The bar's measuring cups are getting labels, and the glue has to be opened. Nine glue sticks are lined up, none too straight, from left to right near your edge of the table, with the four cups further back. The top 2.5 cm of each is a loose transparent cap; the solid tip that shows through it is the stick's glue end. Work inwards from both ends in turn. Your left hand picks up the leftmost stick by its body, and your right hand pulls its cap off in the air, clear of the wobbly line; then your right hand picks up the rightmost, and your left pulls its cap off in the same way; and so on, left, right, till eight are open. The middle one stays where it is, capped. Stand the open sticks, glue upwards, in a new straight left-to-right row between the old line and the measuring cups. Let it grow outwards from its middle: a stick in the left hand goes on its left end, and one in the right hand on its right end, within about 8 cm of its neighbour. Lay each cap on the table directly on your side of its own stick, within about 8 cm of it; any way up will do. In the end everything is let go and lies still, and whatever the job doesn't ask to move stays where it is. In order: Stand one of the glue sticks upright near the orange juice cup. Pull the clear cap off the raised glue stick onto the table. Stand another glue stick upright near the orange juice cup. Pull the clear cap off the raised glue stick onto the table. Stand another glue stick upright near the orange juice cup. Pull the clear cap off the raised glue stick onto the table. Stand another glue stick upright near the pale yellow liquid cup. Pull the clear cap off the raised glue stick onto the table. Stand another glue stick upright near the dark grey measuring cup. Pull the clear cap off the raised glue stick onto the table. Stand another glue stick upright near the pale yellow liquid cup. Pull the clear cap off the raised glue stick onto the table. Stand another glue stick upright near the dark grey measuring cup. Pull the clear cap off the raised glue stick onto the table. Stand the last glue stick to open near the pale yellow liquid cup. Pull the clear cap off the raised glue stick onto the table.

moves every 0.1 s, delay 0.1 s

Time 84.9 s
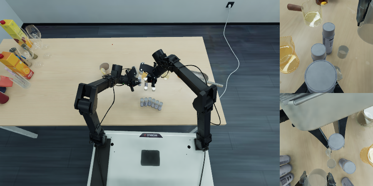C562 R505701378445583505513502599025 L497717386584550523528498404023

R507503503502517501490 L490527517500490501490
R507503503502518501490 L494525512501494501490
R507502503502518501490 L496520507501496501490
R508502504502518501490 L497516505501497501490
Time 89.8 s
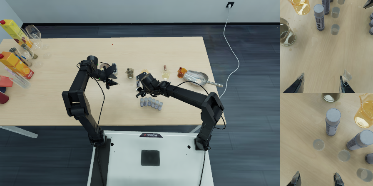C562 R502714369463579549580500560042 L459705379566574515524498403043

R527492482508487506500
R526491482508487507500
R526493482508487507500
R526494481508486507500
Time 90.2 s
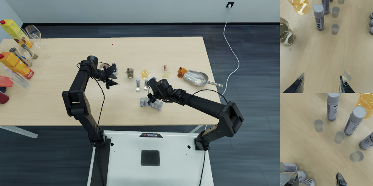C562 R514713361450573548570501571045 L459705379566574515524498403043

R527493480508486507500
R526493480507486508500
R526494479507486508500
R527495478506486507500
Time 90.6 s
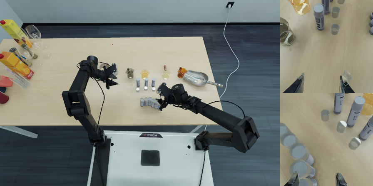C562 R526711353437564544558501581045 L459705379566574515524498403043

R527495478506486507500
R525505477505486507500
R523515477504486507500
R519517479504487506500
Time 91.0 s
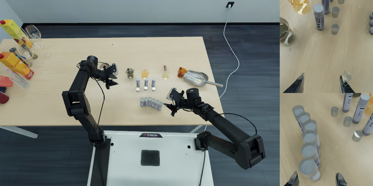C562 R535711346427556539547501588045 L459705379566574515524498403043

R509516488504490504500
R501516494503494502500
R498515499503497502500
R498512501503498502500
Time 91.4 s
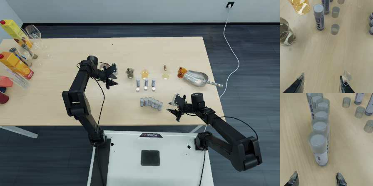C562 R540719340421552531538502593045 L459705379566574515524498403043

R498509501502498502500
R498507501
R498506501
R498506501
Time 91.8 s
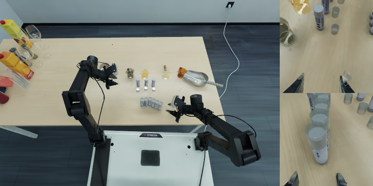C562 R540723340420551530537502593045 L459705379566574515524498403043

R497506500
R497506500
R498504501
hold
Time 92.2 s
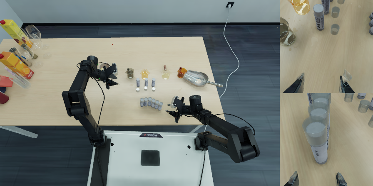C562 R539726340419551531536501593045 L459705379566574515524498403043

hold
hold
hold
hold
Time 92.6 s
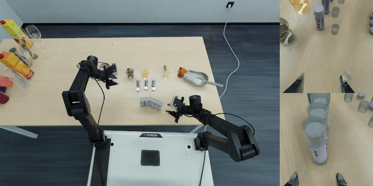C562 R539726341419550531536501593045 L459705379566574515524498403043

hold
R490502503 L513499500500502501500
R481506507 L525498500500504502500
R480506511 L536496501500505502500
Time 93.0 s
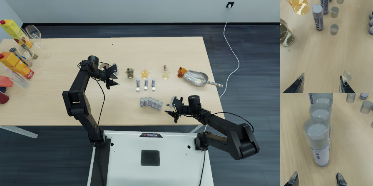C562 R537727340419551529535502594045 L461705378565575513522498402043

R482503513502502500500 L538494503500504502500
R484501512502502500500 L537495504500503502500
R488501509 L536495503500503503500
R491500508 L536496503500504503500
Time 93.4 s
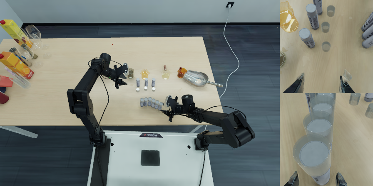C562 R531729343419551529535502594045 L474704378564576508515498401043

R492500507 L537495503500504503500
R495499506502501500460 L538495503500504502500
R498499505502501500460 L538495503500504502500
R500498504501501500469 L537495502500504502500
